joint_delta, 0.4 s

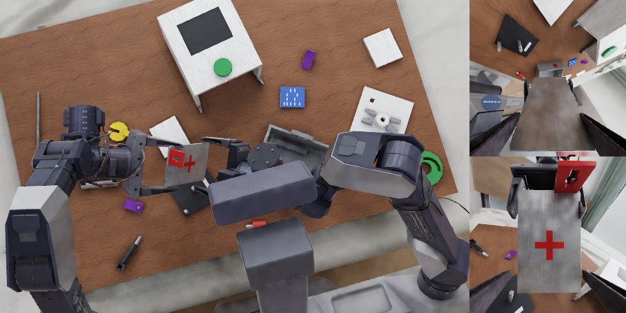R joints 55 115 -42 -61 -8 -43, 307 53 187, 52 71 -46, 85 -41 33, 95. L joints -16 102 -80 42 -56 -68, 312 109 252, -22 -86 -47, 86 -40 32, 78. Camera 136 39 1342, 15 -4 -99, -28 -96 0

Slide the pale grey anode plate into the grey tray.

R500498498506499501446 L501500500500500500459
